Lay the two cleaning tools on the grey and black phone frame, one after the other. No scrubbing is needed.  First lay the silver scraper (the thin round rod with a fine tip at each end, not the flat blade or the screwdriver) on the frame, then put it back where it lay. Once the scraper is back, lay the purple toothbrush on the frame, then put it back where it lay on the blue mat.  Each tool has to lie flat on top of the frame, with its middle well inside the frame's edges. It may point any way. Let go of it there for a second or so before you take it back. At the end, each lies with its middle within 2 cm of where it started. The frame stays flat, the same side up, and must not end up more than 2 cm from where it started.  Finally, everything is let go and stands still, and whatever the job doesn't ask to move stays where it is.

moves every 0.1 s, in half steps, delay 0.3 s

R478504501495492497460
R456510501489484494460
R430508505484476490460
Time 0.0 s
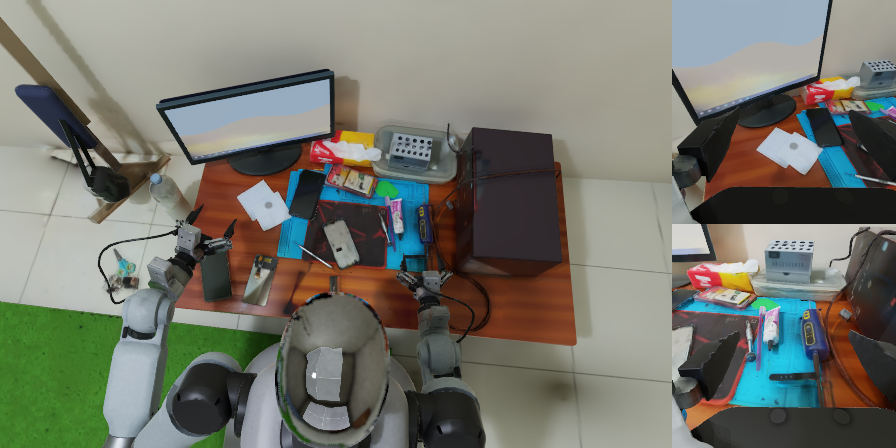C569 R563797346496529596600501503092e573770184 L431759360536528589593500463093e394758204

R414508505480470489479
R406504507480468489491e563522565
R408504508482468489500e563524579
R408506506482468489500
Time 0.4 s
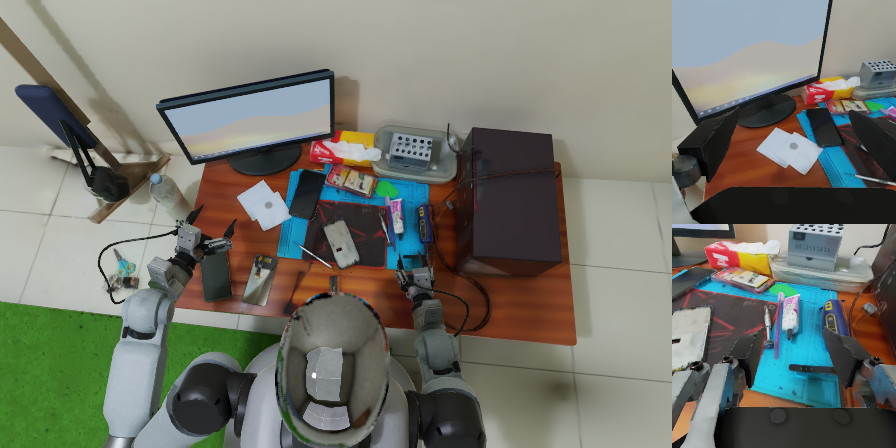C569 R556801346489537592599497513053e577771187 L431759360536528589593500463093e394758204

R408508506480468489500
R408506508482468489500
R415524501478464477500e699378774
R419530499476464475500e621376766
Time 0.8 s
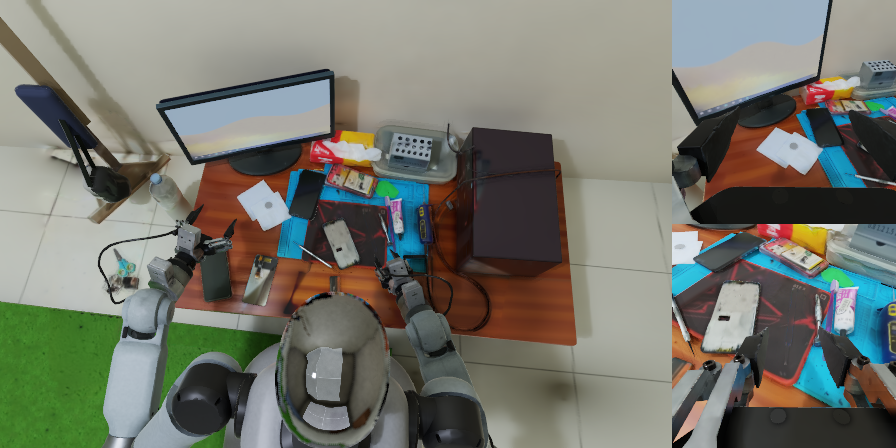C569 R535803347471554579592495538044e593775207 L431759360536528589593500463093e394758204

R419526503476464477500e557382748
R418522507478464479500e512386729
R419518513480464479500e478386710
R419514515481466481500e452390686
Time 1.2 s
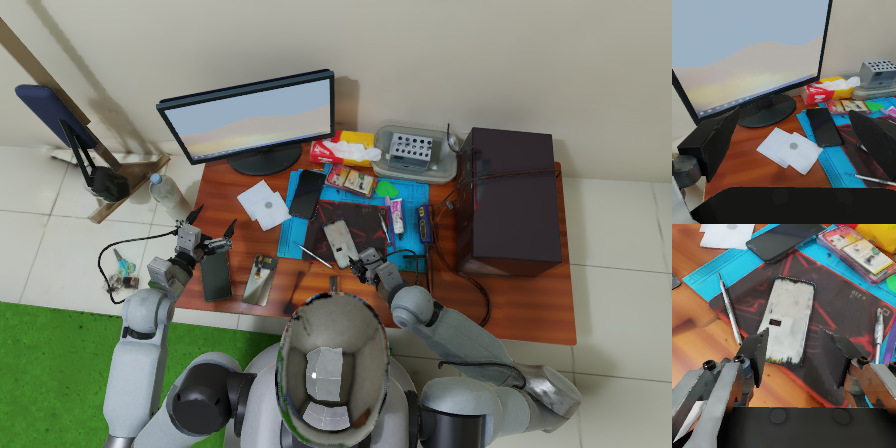C569 R515806347459567562581496558044e621758251 L431759360536528589593500463093e394758204

R422514516483468484500
R442514515488476488500
R459512512490484489500e446430583
R481506509495492493500e469454545
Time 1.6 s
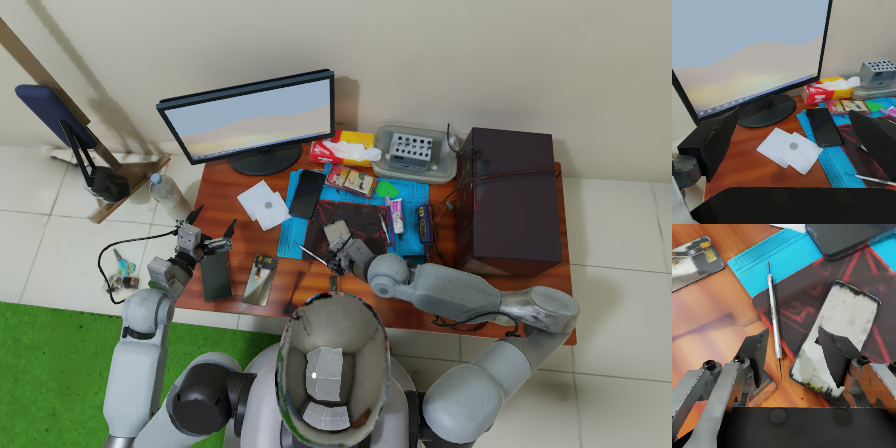C569 R497809347455580539564499577044e618738290 L431759360536528589593500463093e394758204

R497500509
R502504502
hold
hold
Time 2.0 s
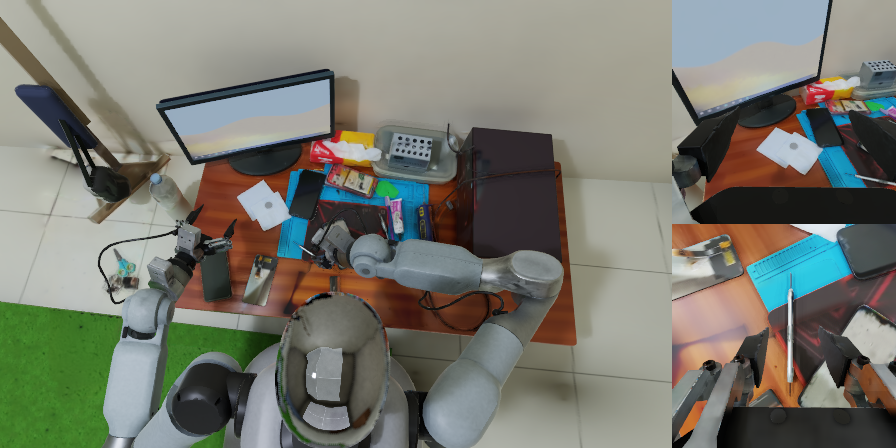C569 R489811348455585529555500583044e608727305 L431759360536528589593500463093e394758204

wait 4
R498524500500500500480
R494550501500500500480
R495558497498500500485
R497552496498500500495e483484519
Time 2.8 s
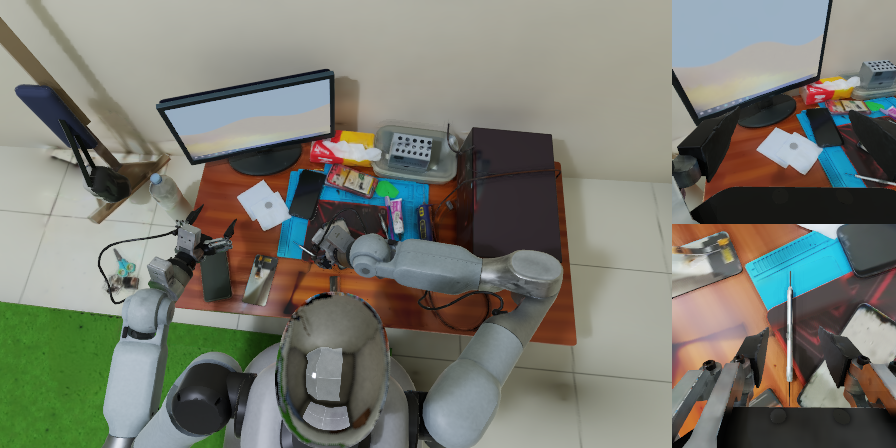C569 R489812349456585529556500583042e608727305 L431759360536528589593500463093e394758204

R500538498e481470523
R504530501
R502520502
R500514500e486474516
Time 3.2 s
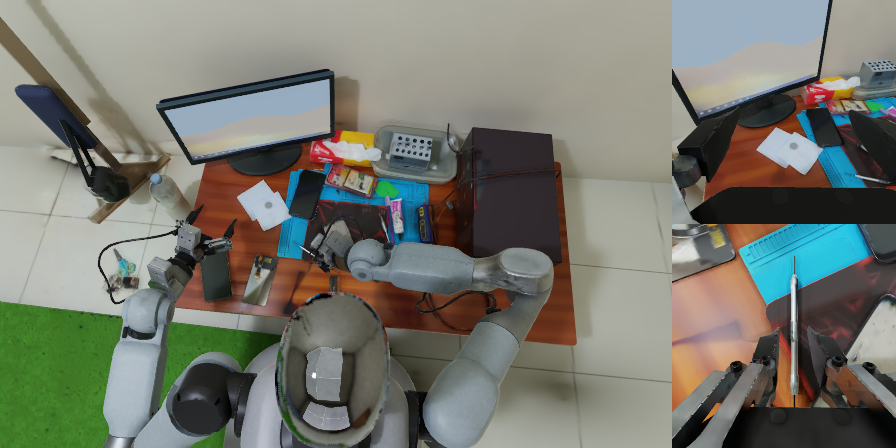C569 R488822348455585529556501583025e605728307 L431759360536528589593500463093e394758204

R498512498500500500488e483466521
R499510504502498500488
R500508502500500500491
R504506501e497492505
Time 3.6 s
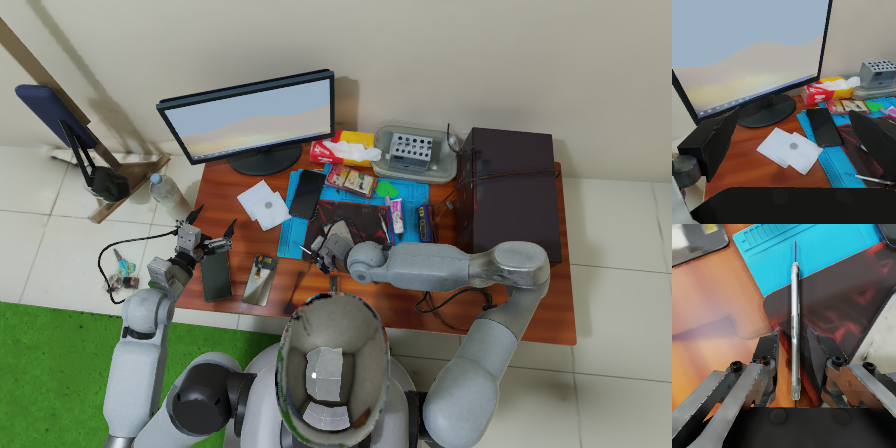C569 R488826348456585529556501583023e603724310 L431759360536528589593500463093e394758204

R504504499500500498487e497492505
R504504499500500498487
R502502500500500500493
R502502500500500500494
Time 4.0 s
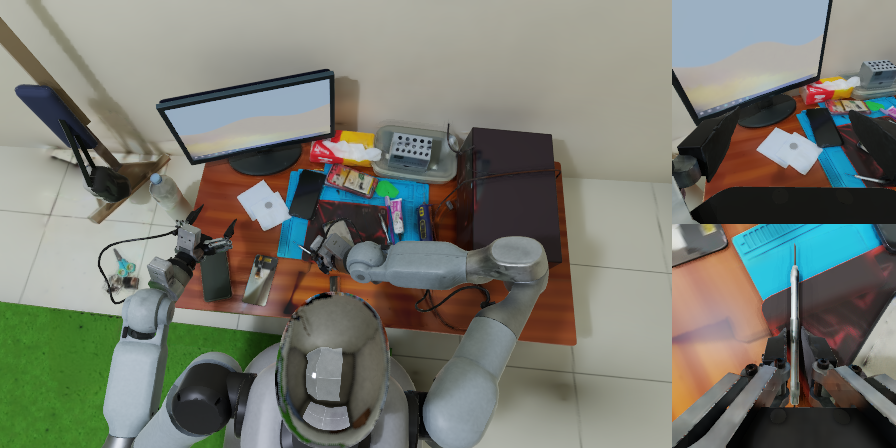C569 R488826349455585529556501583010e601722312 L431759360536528589593500463093e394758204

R502502500500500500494
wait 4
R504474501
R504446501
R527426520500506502494
R548420535502514502494e537430480
R576452549502520500494e540438473
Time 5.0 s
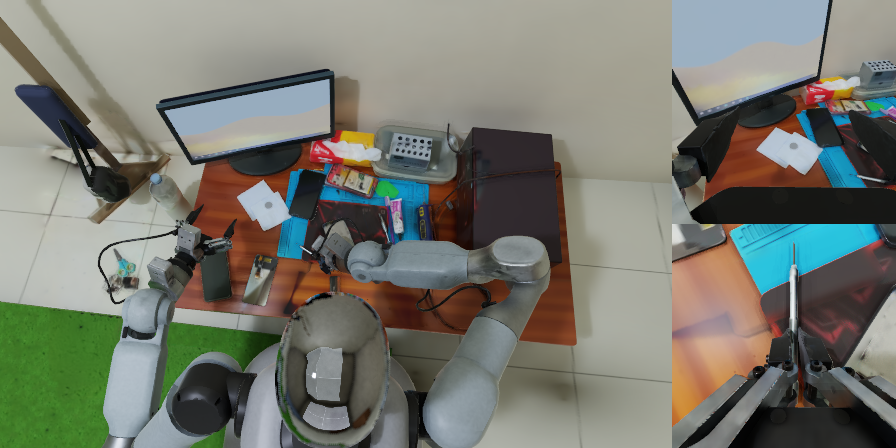C569 R489825348456585529556501583007e603720311 L431759360536528589593500463093e394758204

R583478550502520502494
R566516534500516500494
R536534523502510500494
R509524507
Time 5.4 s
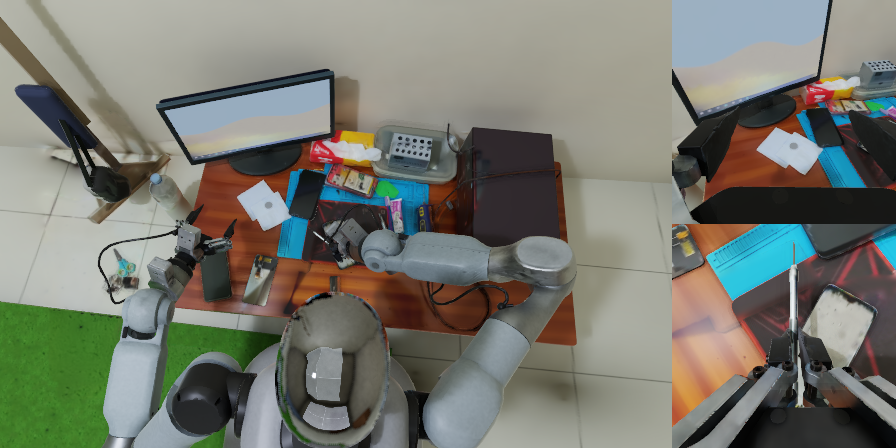C569 R499813355459585533563500578007e609710308 L431759360536528589593500463093e394758204

R500508498e495492505
R494494503e495488505
R494494503
R494494501
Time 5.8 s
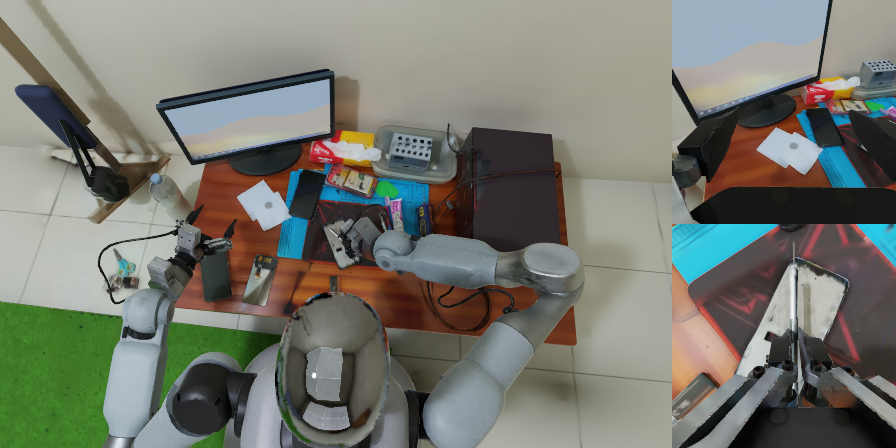C569 R509819359462585536569500572007e612711304 L431759360536528589593500463093e394758204

R494494501
R494494501
R494496501
R496496501
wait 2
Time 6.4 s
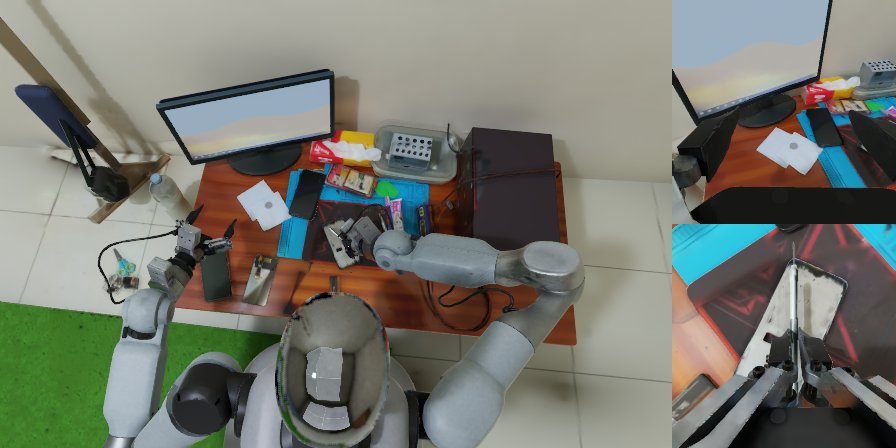C569 R509818360462585536569500572007e612710305 L431759360536528589593500463093e394758204

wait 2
R496514503
R493526505
R496534503
R502534500
R504526499
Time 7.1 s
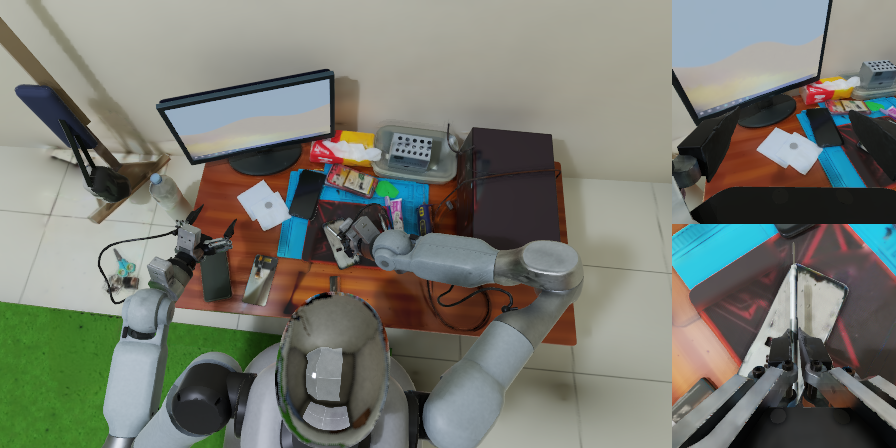C569 R508819360461585537569500572007e611710305 L431759360536528589593500463093e394758204

R504520499e489496510
R502512500e491492507
R504506499
R504500501500500500514
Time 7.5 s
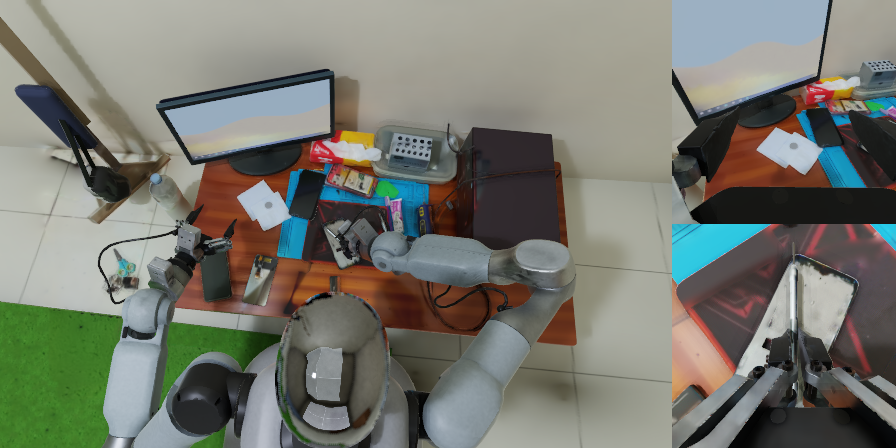C569 R507824360461585536569500572007e610713307 L431759360536528589593500463093e394758204

R504498501500500500508
R504496501500500500521
R504496499500500500516
R504498499500500500511
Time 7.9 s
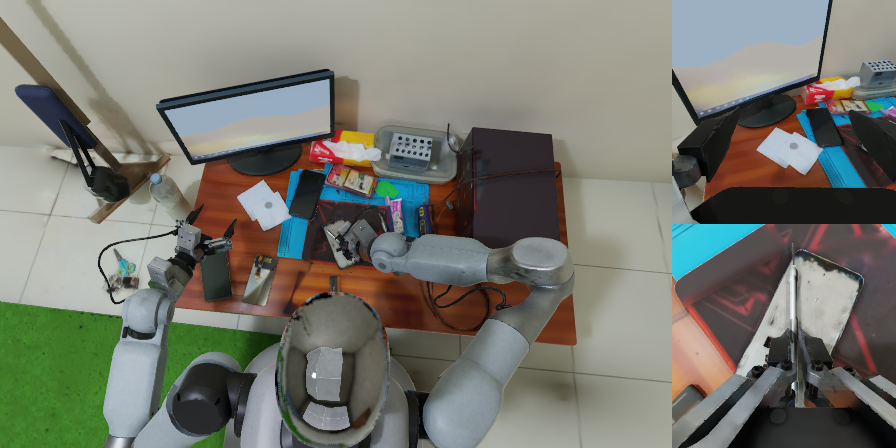C569 R507825360461585536569501573008e609712307 L431759360536528589593500463093e394758204

hold
hold
hold
hold
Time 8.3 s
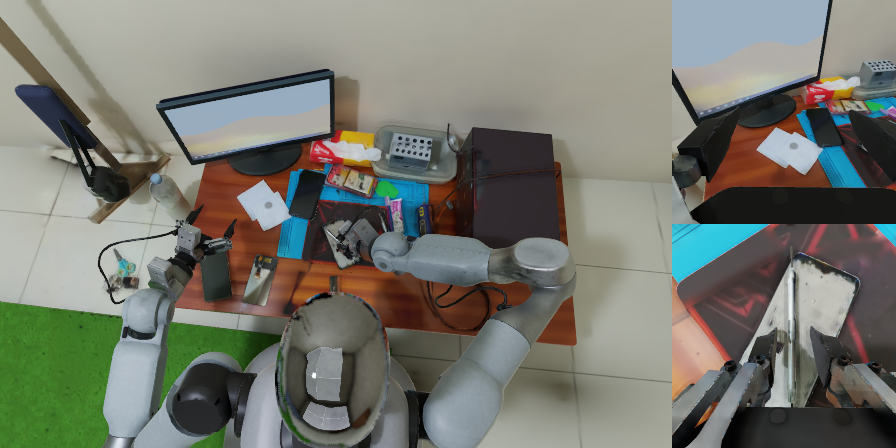C569 R507824360461585536569501573029e609711307 L431759360536528589593500463093e394758204

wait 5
R498502498500498498495
R497504496500496500495
R493506497500498500484
R498510502500500500487
R496508501500500500491
R498506498
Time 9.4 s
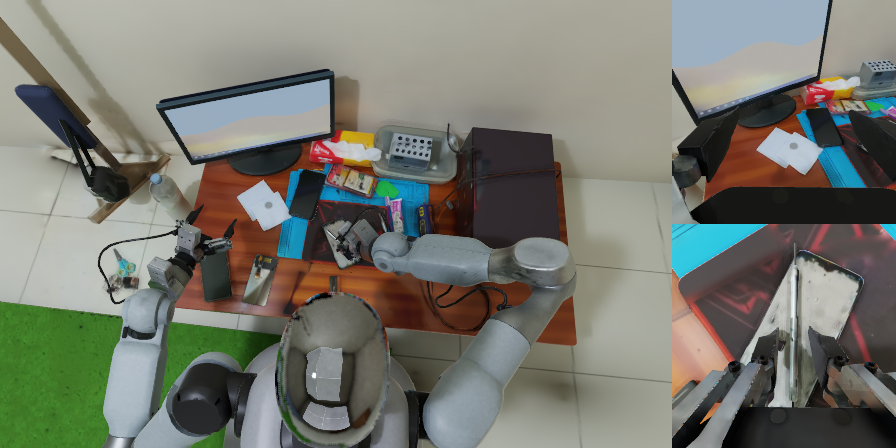C569 R507824360461585536568500574024e609711307 L431759360536528589593500463093e394758204

R498504498500500500486
R498504498498500500487
R498504498498500500493
R500502498500500500494
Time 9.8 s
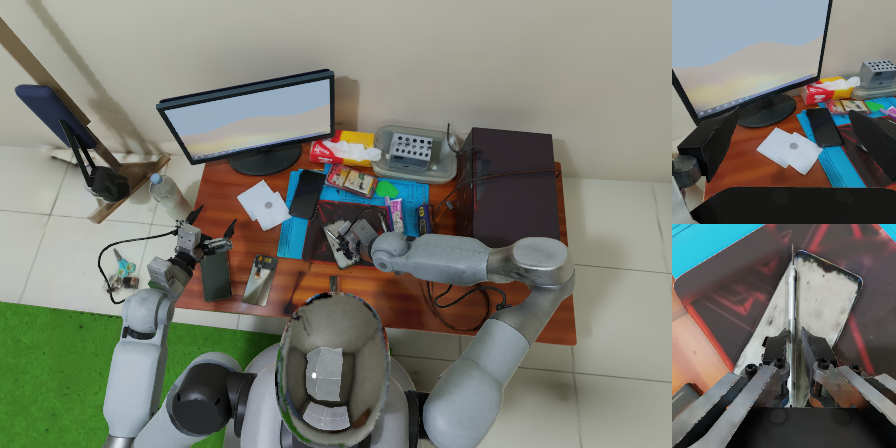C569 R507825360461585536568500574011e609712308 L431759360536528589593500463093e394758204

R500502498500500500494
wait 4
R500478498
R500456498
R476432492502496500494
R455418485502492502494
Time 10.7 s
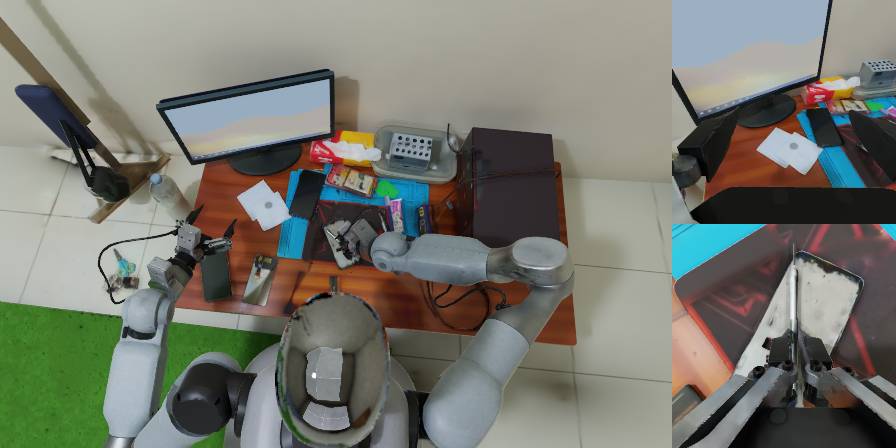C569 R507825360461585535568501574007e609711308 L431759360536528589593500463093e394758204

R428444467502482502494
R417474460504478501494
R427514461502482502494e449498538
R445538470500486500494e451510534
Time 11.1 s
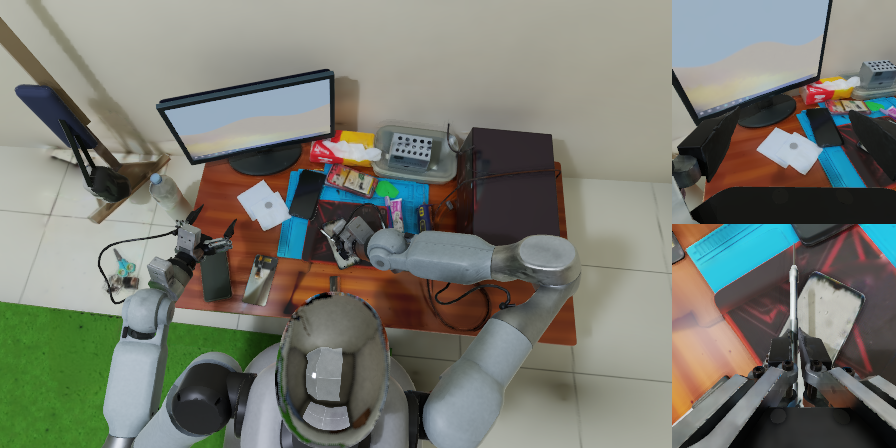C569 R502814356460585533565501576007e608707308 L431759360536528589593500463093e394758204

R475550486500494498494
R490546500
R501536504
R501526506
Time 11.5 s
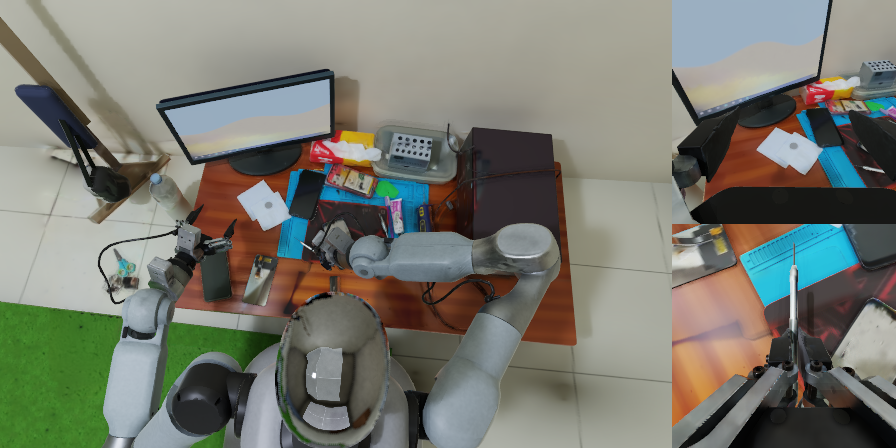C569 R489818348456585529555501583007e600707314 L431759360536528589593500463093e394758204

R499516506
R499512504
R499504504
R501500504
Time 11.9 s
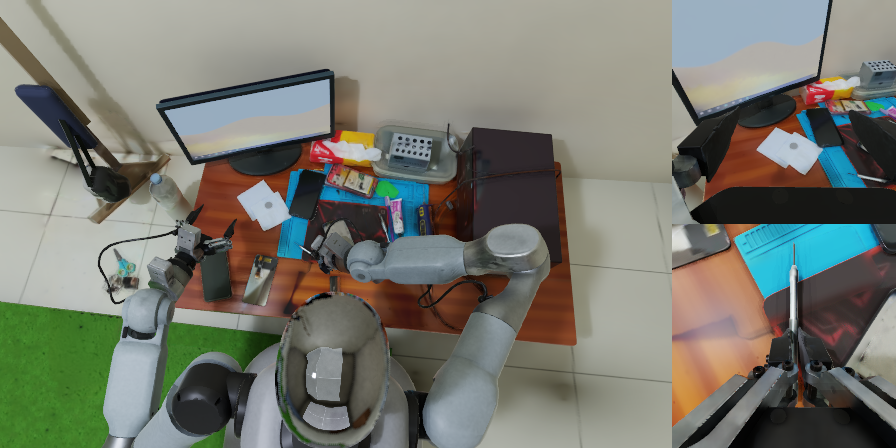C569 R488825348456585529556501583007e598712315 L431759360536528589593500463093e394758204

R501496504502500500514
R501494504502500500508
R502492502500500500515e496484503
R500492500500500500510e496482503
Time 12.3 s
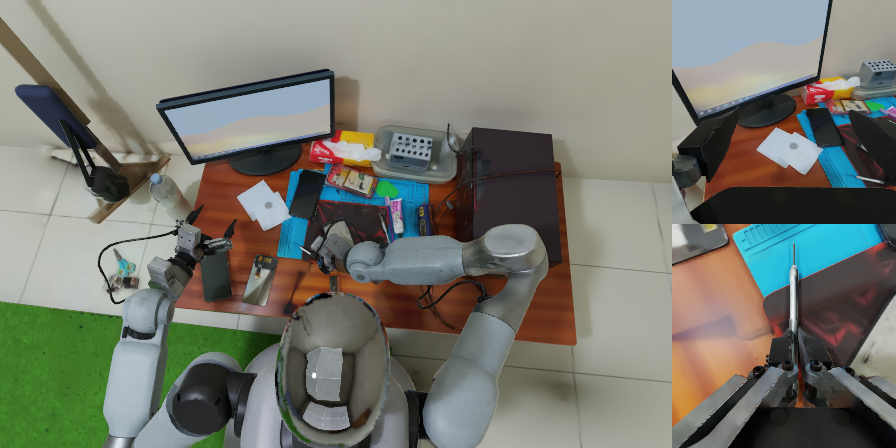C569 R488826348456585529556501583008e597713316 L431759360536528589593500463093e394758204

R500494500500498500507
R498494500
R500496502
R501496504
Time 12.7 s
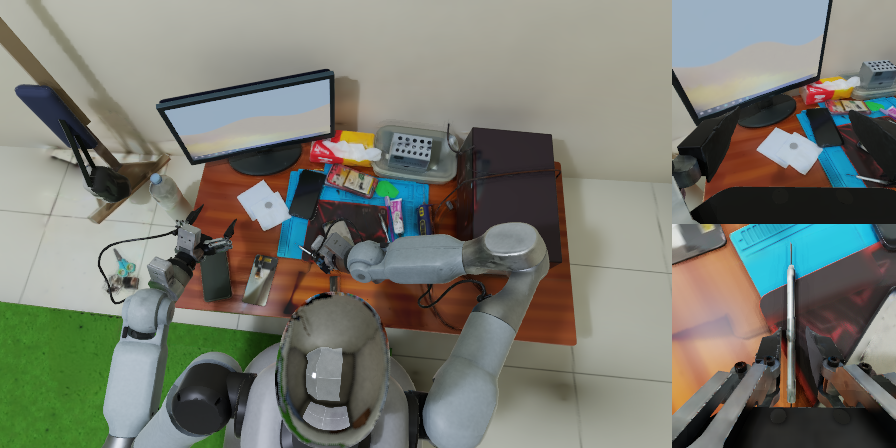C569 R489826348456585529556501583022e597711316 L431759360536528589593500463093e394758204

R499494504
R501496504
hold
hold
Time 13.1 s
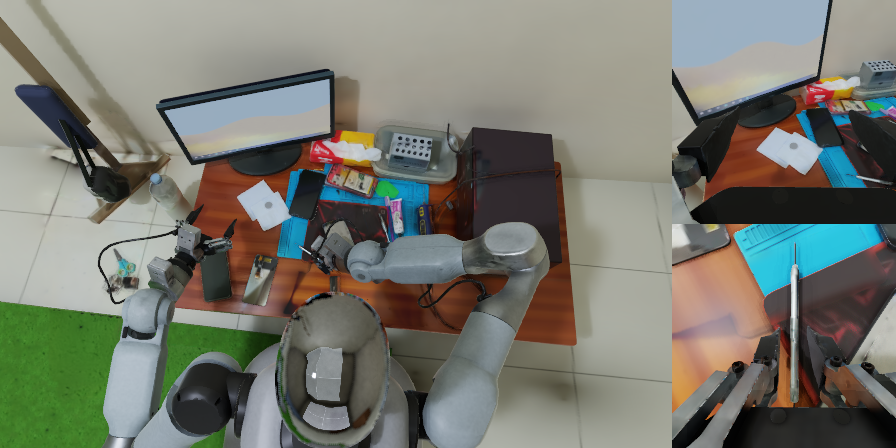C569 R488825348456585528555501583023e597711316 L431759360536528589593500463093e394758204

hold
R502468502
R506438501
R525428506502512502521
R548440507502522500521
R569468503500530500515
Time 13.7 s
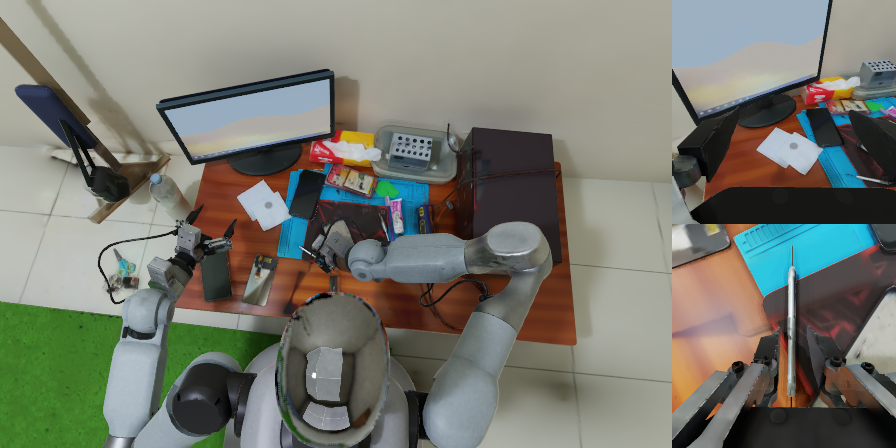C569 R489822348456585528555501583023e598709315 L431759360536528589593500463093e394758204

R580486508500536502505
R590500506498538500500
R592506504498538500500
R592506504498538500500e554526447
